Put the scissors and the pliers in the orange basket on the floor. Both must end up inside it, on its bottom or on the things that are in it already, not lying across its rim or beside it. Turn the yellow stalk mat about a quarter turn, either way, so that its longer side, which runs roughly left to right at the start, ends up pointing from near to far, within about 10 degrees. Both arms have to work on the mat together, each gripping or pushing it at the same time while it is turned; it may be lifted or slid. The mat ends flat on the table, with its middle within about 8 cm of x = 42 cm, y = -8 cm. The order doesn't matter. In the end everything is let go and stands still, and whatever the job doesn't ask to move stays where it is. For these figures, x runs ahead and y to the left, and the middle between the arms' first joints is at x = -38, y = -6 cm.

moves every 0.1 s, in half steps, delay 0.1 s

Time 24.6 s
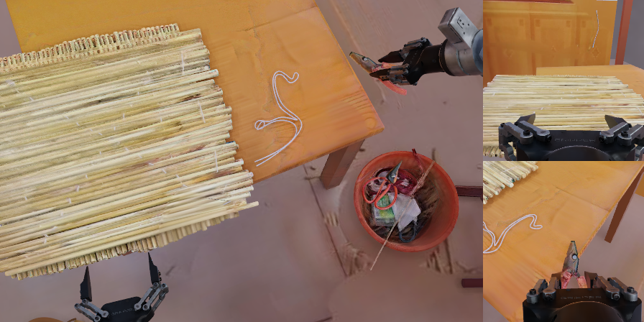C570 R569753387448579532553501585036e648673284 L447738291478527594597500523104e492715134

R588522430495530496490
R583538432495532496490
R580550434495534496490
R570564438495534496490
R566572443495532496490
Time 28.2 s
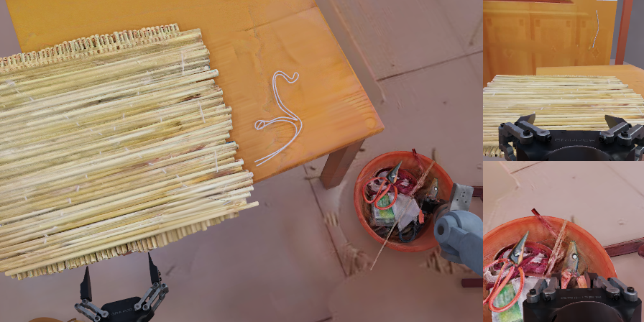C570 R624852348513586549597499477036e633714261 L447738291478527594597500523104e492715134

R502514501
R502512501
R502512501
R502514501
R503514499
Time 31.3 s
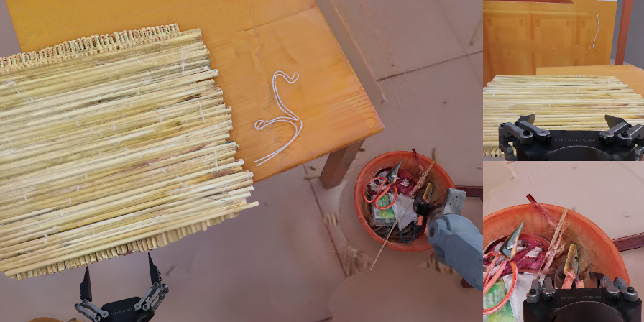C570 R624861348514586549597498476051e622719263 L447738291478527594597500523104e491715133

R498414495 Le459492489
R484394492 Le448488485
R463384491498494512500 L504502500
R447386489495488519500
R437390487494484523500e576424479
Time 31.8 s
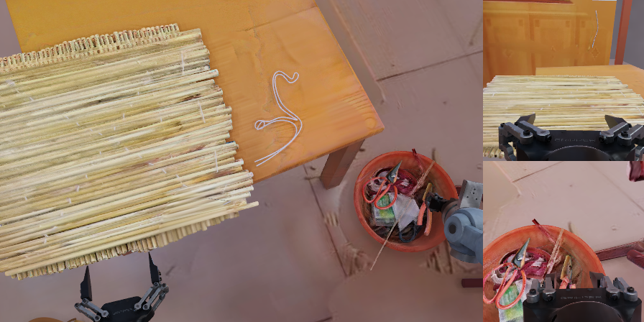C570 R624839346510587548597501477051e644705258 L447738291478527594597500523104e486714132

R431394485492484527500e562426482 Le460490492
R425398483490484528500 Le457490490
R435396487490484526500
R432396488492484527506
R435398485492482527506
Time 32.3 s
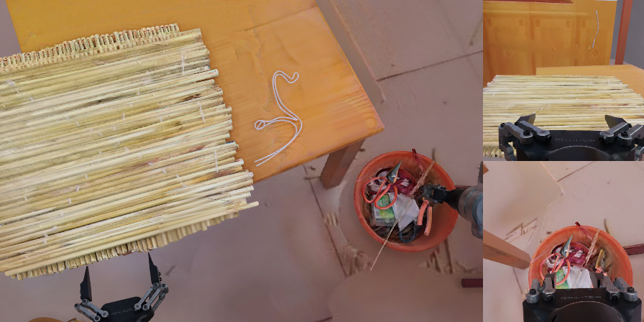C570 R609813342484590540597522489052e659685257 L447738291478527594597500523104e482713131

R436398483490482526506
R440396484491484524500 Le478494496
R437396485490484526500e518436502 Le480494497
R437398485490484526500e514440503
R439398486491484524500
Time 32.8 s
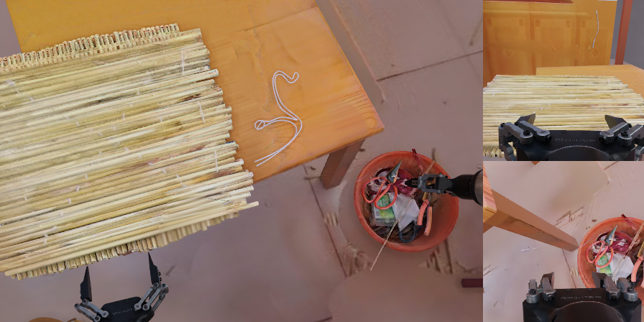C570 R593788338458586528590544500058e665666258 L447738291478527594597500523104e480712131

R440398484493484525500
R437396487492484527500
R438398488490484526500
R430402493492484527506
R423408495491482529506
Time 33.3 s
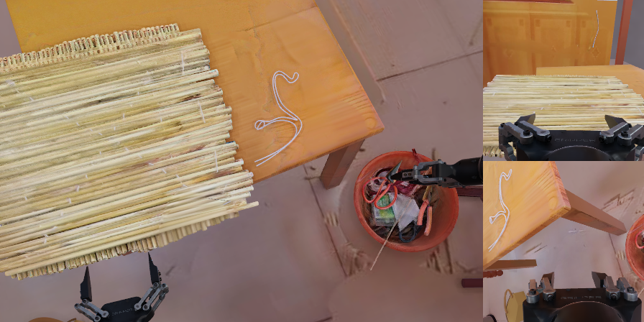C570 R577764333436576513577564507059e666655260 L447738291478527594597500523104e479712131

R412422497491482531506 L478504501494500498488
R406434501495486532500 L457510501488500498488
R437456504492488521500 L463498503493500502491
R425464506490484522500e453466592 L445502505489502500475
R409468511486480527500e434470616 L419516504481502495477
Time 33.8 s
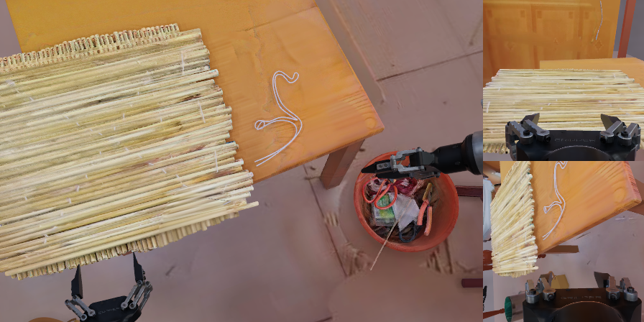C570 R559750331420560501560580510065e662656269 L441741290479534592597499523090e474712133

R377472514485474535500e408490639 L389512506477500498461
R366480523487472536500e386508646 L393512507477502498473e400494535
R376496531491478531500e380526628 L391512507477502498461e389480536
R392510526490484526500 L390514504477500500473
R402518523489484524500 L395516506477500498464
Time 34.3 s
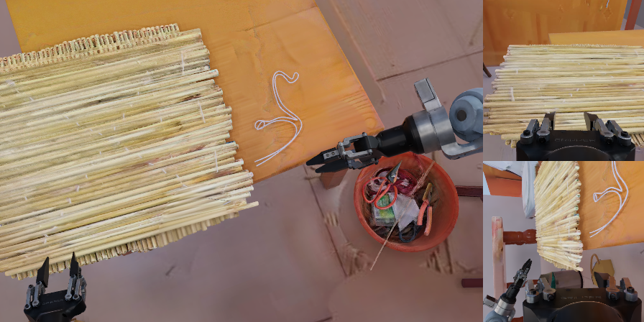C570 R529745332408533479532594509065e641659294 L418746291483553583598499520038e453711140

R400520523491484524500 L401516508478502496476e377438540
R414524530496492511500 L420522520485500499478e389436536
R430530534e411520533 L436532528490500503490
R452518531 L473538528
R463508525 L480524527e463480525
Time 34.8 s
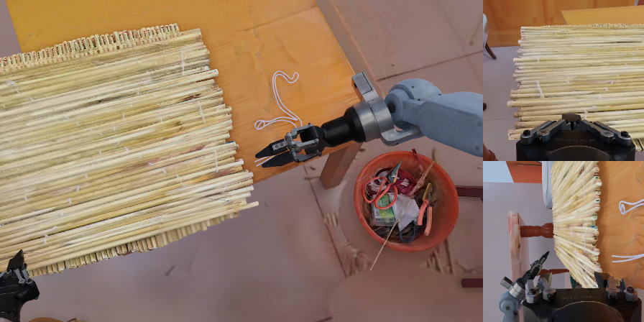C570 R506749337407520469519598506065e615669308 L400752295485564575598500519000e432702149

R485504518 L493512514e472478511
R495502507 L495504502
R502498505
R500496504
R500496504
R500496504
hold
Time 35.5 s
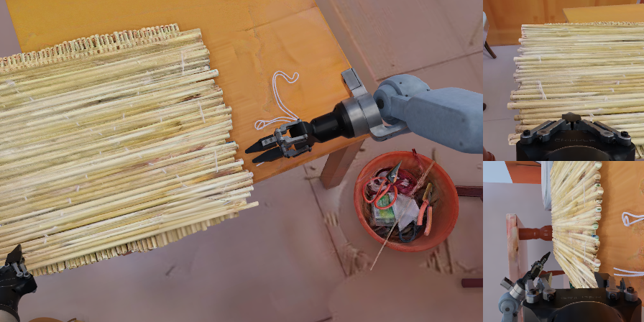C570 R503750339407520469519598506065e610670310 L398754297485564575598500519000e428700152

hold
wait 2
L499510502
L497520501
L500526500e480476503
L501524498e471468502
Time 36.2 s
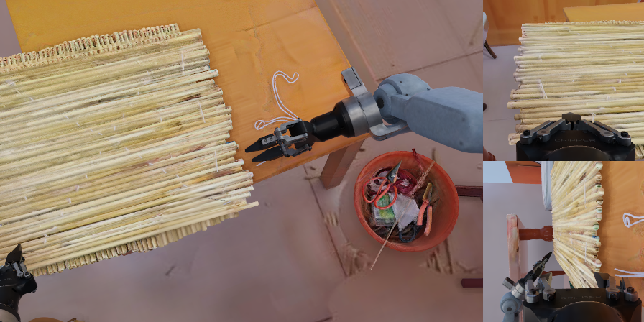C570 R503750339407520470519598506065e610670310 L398756298485564575598500519000e428700152

L499530497
L503538499
L502540501e488492508
L503542497e486488510
L503536492
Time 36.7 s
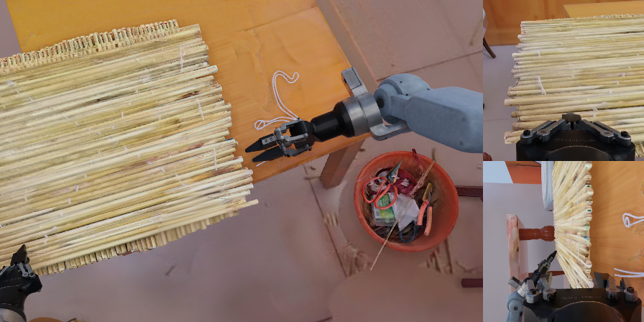C570 R503750339407520470519598506065e610670310 L398763299485563576598500519000e424696153

L503522492
L504510495
L504508495
L504508495
L504508495
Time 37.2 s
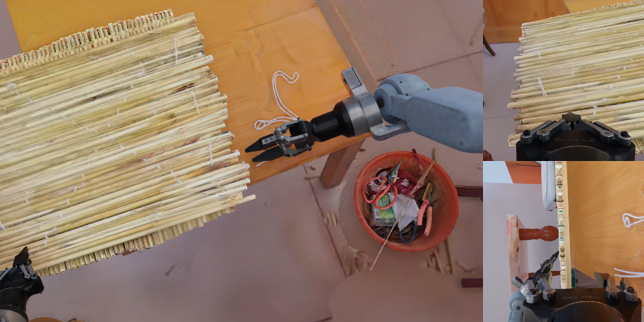C570 R503750339407520470519598506065e610670310 L398765298485564576598500519000e423696154

L504508495
L504508495
L504508495
L504506495
L503504497
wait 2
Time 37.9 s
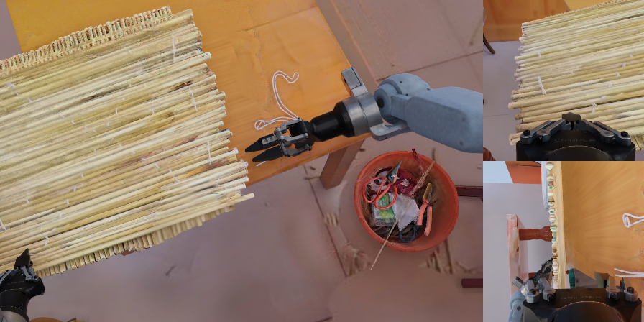C570 R503750339407520470519598506065e610670310 L398766298485564575598500519000e423696154

hold
R489492496
R477484492
R457476484
R444474479e478472513 Le485482505
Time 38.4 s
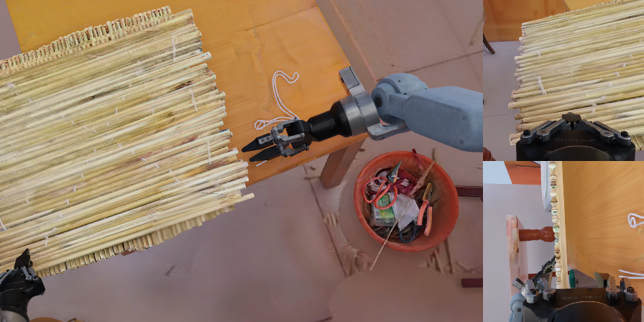C570 R501749339407521470520598506065e610669310 L398766298485564575598500519000e423696154

R443482477e469476514 Le483478506
R448496472
R466504481 L498494506
R473502486 L496494505
R484500492502500501486e480486508 L497492503
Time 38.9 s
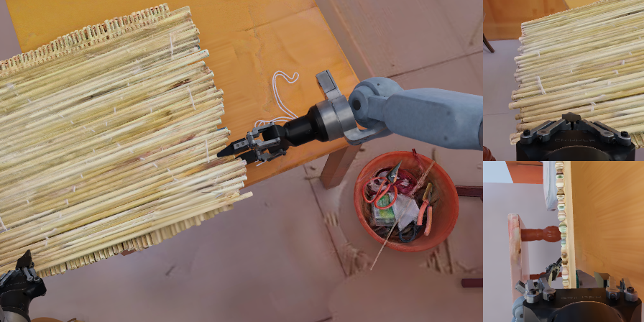C570 R490746335407520470520598506065e604665312 L398767297485565575598500519000e421693154

R490502492502500501486e478482509 L497490501e482476504
R498506493501498498469 L497486501e480470503
R498506495500498500477 L497482501
R497504497500500500460 L497474501
R495504496500500500463 L495462502
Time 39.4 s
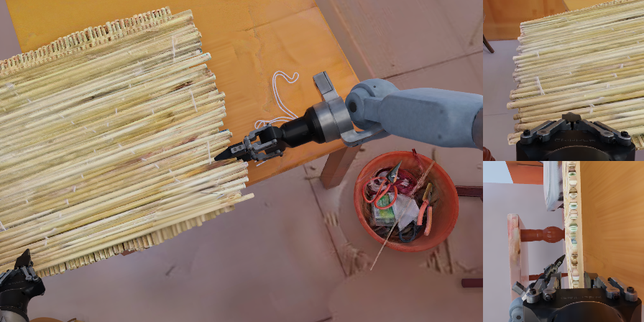C570 R488746335407521470520598507031e601663313 L399764297486565575598499519000e419689154

R496502494499500502474e479488505 L514468492
R498500495499500502478e476486506 L532478482e489464483
R497498497500498500478 L560482469e490456475
R496496499500498500478 L572478461
R495496496 L587480460
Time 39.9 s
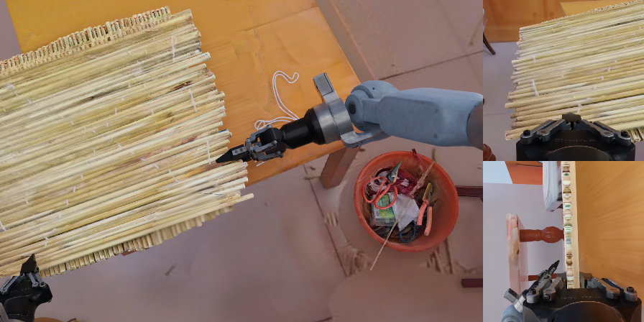C570 R488747335407521470520598507022e599662314 L406759293485565575598500520000e417682150

R497498497 L589482462
R497498497 L593492468
R497498497e486490503 L593498473
Re483490505 L575510483
L554520492
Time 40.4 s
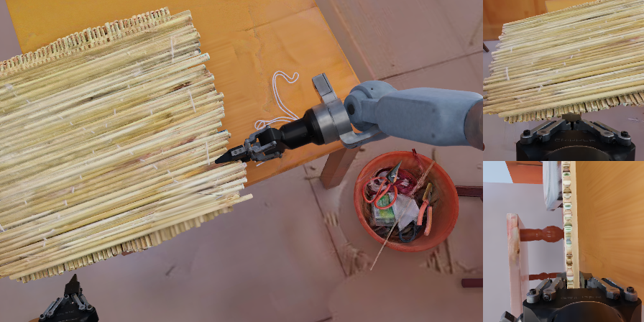C570 R488747334407521470519598507022e597661314 L426758284485565575598501519000e420679144

L521518501
L505512508
L493504508
L494500504
L494494504
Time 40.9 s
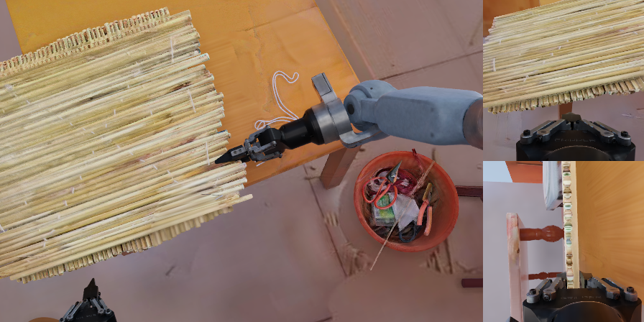C570 R488747334407521470520598507022e597661314 L432762283486565575598500519000e422684144

L496494505
L497494503
L497496503
hold
hold
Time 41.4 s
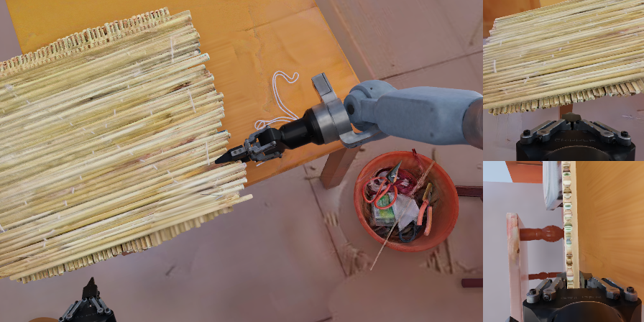C570 R488747334407521470520598507022e597660315 L431762284485564575598500519000e422684144

R501496503 L490500520499498502500
R500494504 L483502541
R503494499499504502490 L480500548
R505496493499506502490 L481500546500502500500
R508500484500510500490 L482500536500504500500
R508500479500514500490 L483500528500504500500
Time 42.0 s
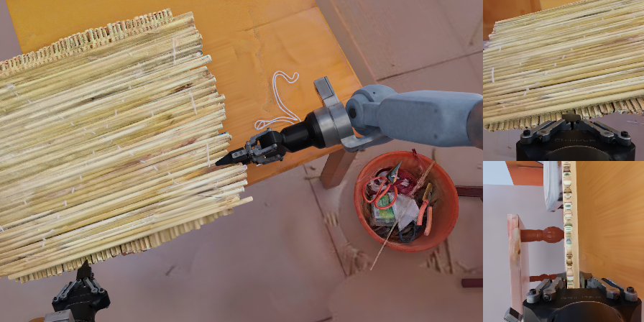C570 R488747333406520472519598506022e599659314 L427762293485565575598501519000e422691150

R507500469497516501490 L482504525500506500500e480492525
R506502460498518499490 L480502531500508500500e478490530
R502504454498518499490e562510482 L476500536500508500500
R501506451497516501490e563522479 L478496541500506500500
R497508450496516500490 L480496544502506501500
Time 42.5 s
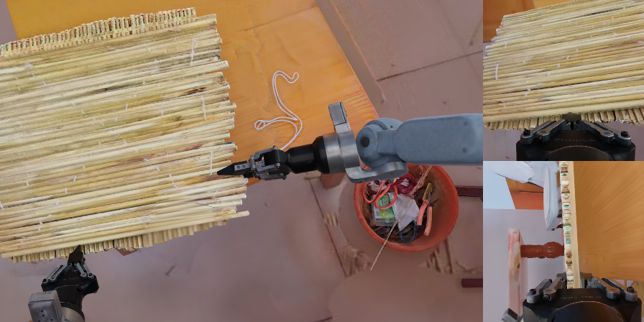C570 R489747328403520489520598505022e610658312 L423762300490565575599501513000e419691156

R493510450496514499490 L483496545503508499500e486504538
R489510449496514499490e539530480 L485494546501508498500e483500541
R490512452496514500490e541542475 L484490549502508501500
R488512453496514500490 L487488553502508501500
R482512455496514499490 L489490553503508499500
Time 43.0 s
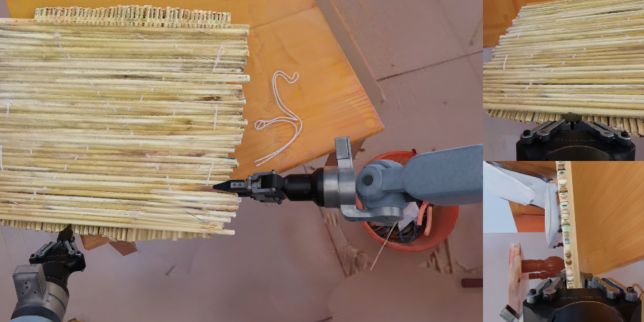C570 R487748322402520505520598501022e620664307 L418762310494565575600501506000e416692165

R479508460496516499490e518544481 L490490556503508499500e489504547
R477512459496516499490e520554475 L492492557501508498500e488502551
R475512463496516500490 L496492558501510498500
R472512466496514500490 L497492561503508499500
R469512469496514499490e497556480 L499492561503508499500
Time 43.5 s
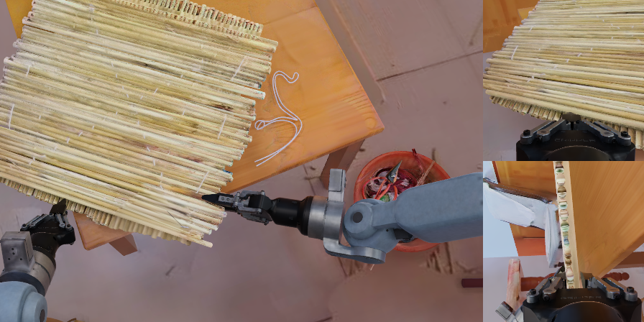C570 R483748318404519521519598498023e622673304 L415761321499566575600501500000e414694175

R467514473496514499490e499564474 L502492563501508496500e493500559
R466512477496514500490 L505488566501510496500e492494563
R463512478498514499490 L507486567503510499500
R461510484498514499490e479564475 L509486567503510499500
R461510485496514499490e483572466 L514490565501510498500
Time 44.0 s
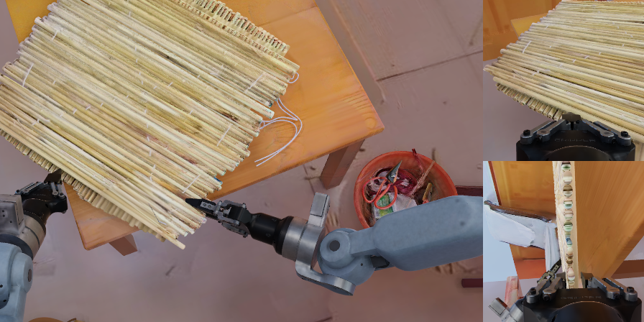C570 R474750316409519537519598494023e617686300 L412759337504565576600502493000e413695190

R462510494496516500490 L516494568499510497500
R460510500498516499490 L516494568500510496500e501488573
R457512506500516500490e462562469 L517496570501510496500e503486573
R456512509498516499490e463568461 L517498570501510498500
R460514515498518499490 L522502572501510498500
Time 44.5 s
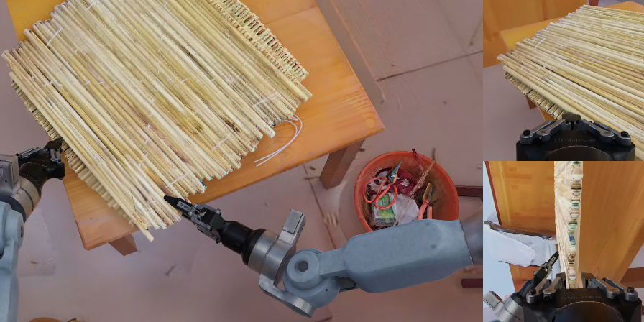C570 R465750318415519549517598491024e611699295 L411757351509565576599501487000e414694205

R461510518498516499490 L524502568501510498500
R474508507500508500490e476542468 L520504544499506497500
R478508509501508498490e482542461 L520504537499506497500
R481512512498510499490 L522506538499506497500
R478510513498510499490 L522504538
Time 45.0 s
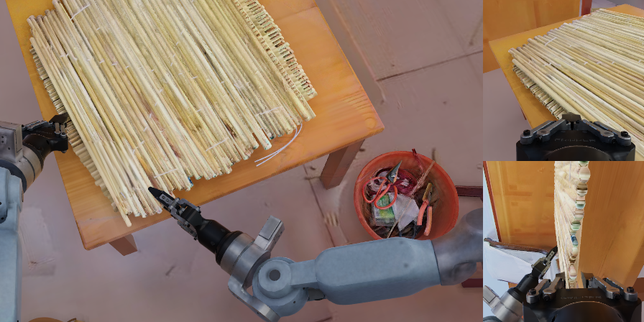C570 R458751323422519560516598489025e602711287 L413757365513565575598501482000e418693219

R483510511499506497490 L521504531499506497500e510486538
R485508507499504497490e486528469 L521504525501506498500e507484533
R487508506501504498490e492532463 L520504522
R490510503 L521506518498504499500
R490508503498502499490 L522504517
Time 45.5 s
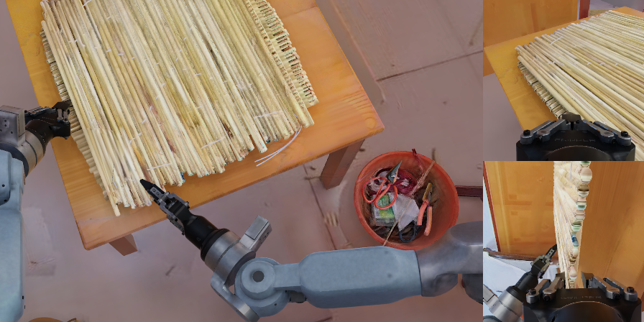C570 R454752326426520565515598488025e597716282 L413757372514564575598501480000e420690228

R490506503498502499490e491522473 L522504517499506497500
R490506503500504500490e490528464 L522504517501506498500
R494508500 L521504512
R495508496 L519504507
R498506495 L518504504
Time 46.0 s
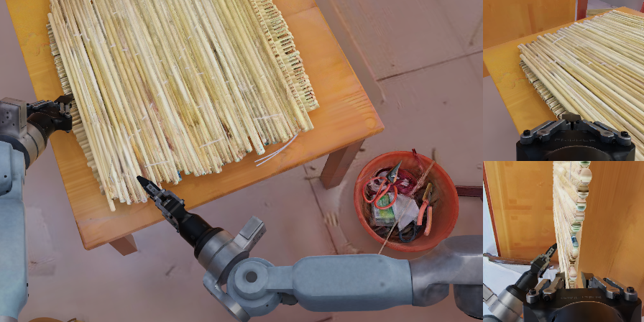C570 R452752328429519567514598487025e594720277 L414757375516564575598501478000e422689232

R498506495 L518504502
R498506495 L518504502
R498506495 L518504502
R498504495 L516502502
R498504495 L516502502
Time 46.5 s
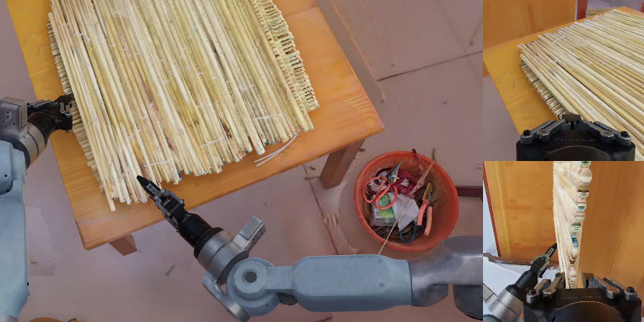C570 R452752328429519567514598487025e594720277 L414757375516564575598501478000e422689232

R498504495 L516502502
R498502495 L516502502
R500502496 L516502502
L516502502
L516500502
R498508499490498488514 L513500499
R496516500479498477507 L510500497
R495508513476500474516e482482525 L501496492
R493492525479502477510e473488520 L486498486
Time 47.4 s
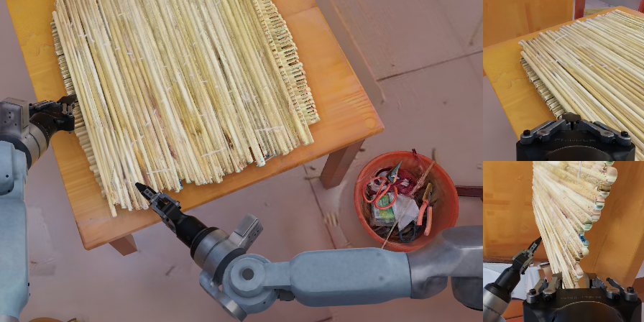C570 R451758326430536562527593476034e592718281 L416757375517564575597501477000e422689232

R495492524480504480518 L479498482
R498492523482504479512 L482498480
R510490512488504485510e483496506 L484486473
R520488503494504493500e504514482 L484478462
R537498486496506499500 L486470458
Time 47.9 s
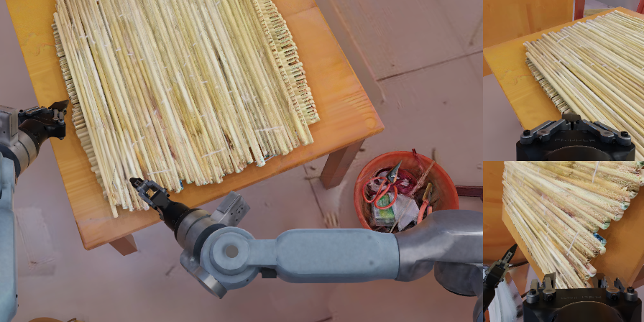C570 R451760326439558554544581462054e587715285 L412755370517564575597501477000e419688227

R541492481 L494468459
R531496490e526524465 L499478474
R528498489e522532453 L498486482e484484481
R528496489 L499490485e485482484
R528494489 L491488484
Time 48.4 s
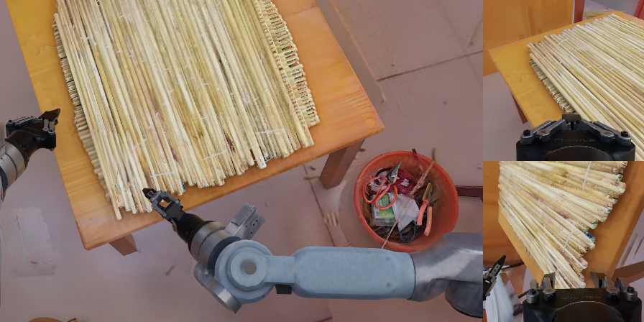C570 R457759320440559554544581461055e592720277 L411750363518564575597500477000e413686219

R527494497e518522462 L496486488
R519498501e511528453 L496492492
R516502497 L496494494
R516496502 L496496492
R518494502e510516467 L495496492
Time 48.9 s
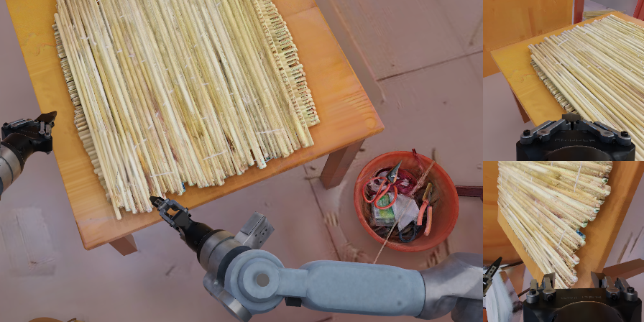C570 R461758317440559554544581461055e595724270 L410747361517564575597501477000e412684216

R520496503e508520456 L495498492e491484495
R516498497 L495498492e491482497
R511498504 L493496495
R509498510 L497496501
R510500514
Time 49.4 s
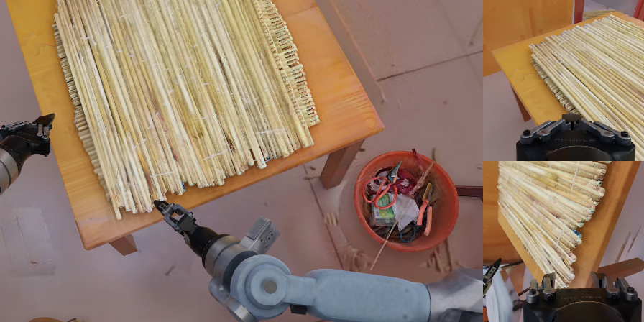C570 R463757315440559554544581461055e597727265 L410747359517564574597500477000e410682215

R510500514
R508500514e503504492
R508500512e503504492
R504502506
R503500503
hold
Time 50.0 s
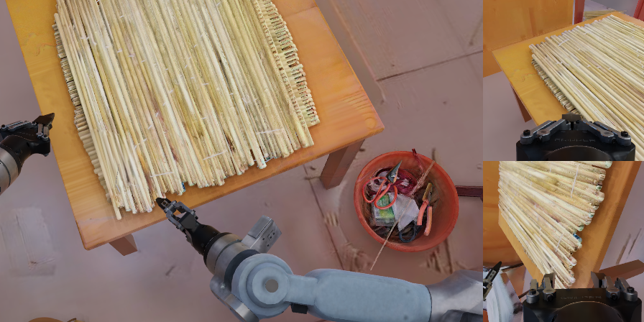C570 R464757316440559555543581460055e597727264 L410746359517564575597501477000e410682215

hold
L500500500500500500540
L500500500500500500540
L500500500500500500540
L500500500500500500540
L500500500500500500540
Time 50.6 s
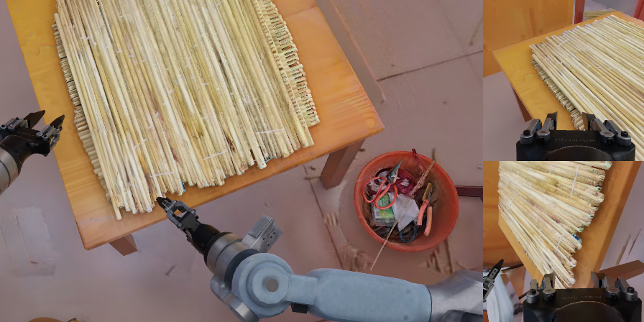C570 R464757316441559555543581460055e597727264 L410746359517564575597501477044e410682215

L500500500500500500540
L500500500500500500540
L500500500500500500527
L500500500500500500514
hold
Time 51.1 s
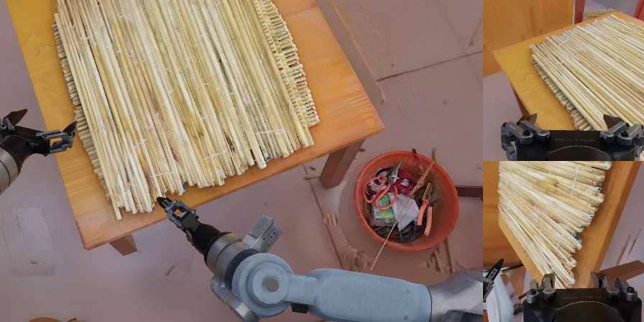C570 R464757316441559555543581460055e597727264 L410746359517564575597501477101e410682215

hold
hold
hold
hold
hold
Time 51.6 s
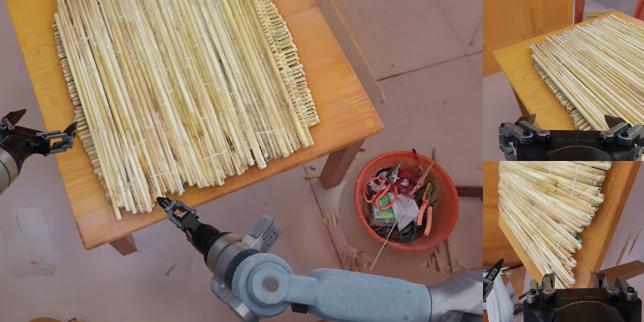C570 R464757316441559555543581460055e597727264 L410746359517564575597501477103e410682215

hold
hold
hold
hold
hold
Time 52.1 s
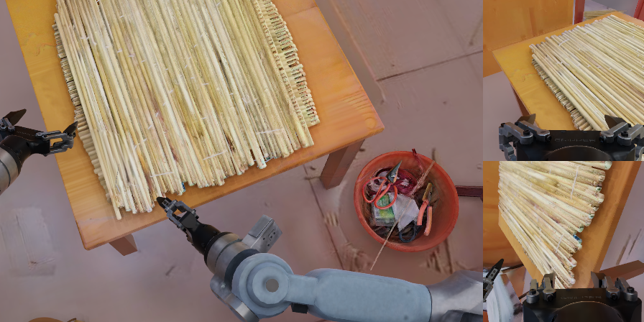C570 R464757316441559555543581460055e597727264 L410746359517564575597501477103e410682215

hold
hold
hold
hold
